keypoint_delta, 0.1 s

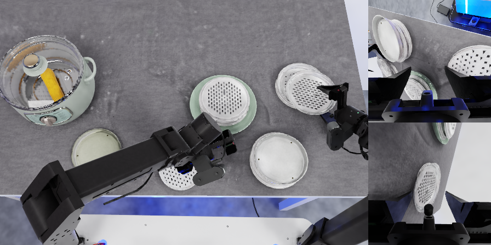R 383 832 401, -42 52 74, -25 -85 46, 86. L 65 824 238, 46 88 14, -84 48 -25, 87. Camera 884, -2 93 37, 100 2 0

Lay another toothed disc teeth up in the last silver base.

R500500500499496502501504498 L500500500496502499504498501
